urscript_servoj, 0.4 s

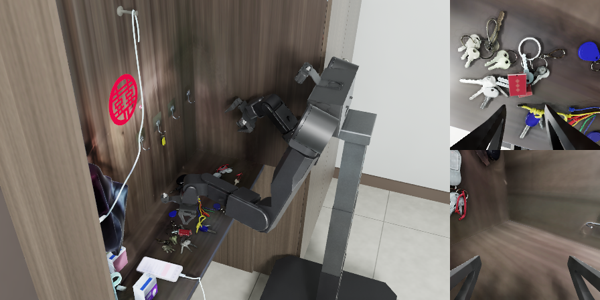R joints -13 -1 -3 -122 114 82 -24, 440 -234 269, 79 -2 -61, 61 0 79, 99. L joints 20 -10 -17 75 15 37 -82, 456 230 81, 16 4 -99, 40 -92 2, 45. Camera -212 1463 1355, 31 -76 -56, -93 -38 0
servoj([-0.2226, -0.0207, -0.0564, -2.1348, 1.9849, 1.4310, -0.4142]) # right
rq_move(2) # right
servoj([0.3517, -0.1700, -0.3026, 1.3062, 0.2633, 0.6452, -1.4262]) # left
rq_move(141) # left

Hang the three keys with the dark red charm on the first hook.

servoj([-0.2158, -0.0253, -0.0571, -2.1342, 1.9848, 1.4228, -0.4117]) # right
servoj([0.3503, -0.1910, -0.3138, 1.3129, 0.2736, 0.6512, -1.4196]) # left
rq_move(136) # left
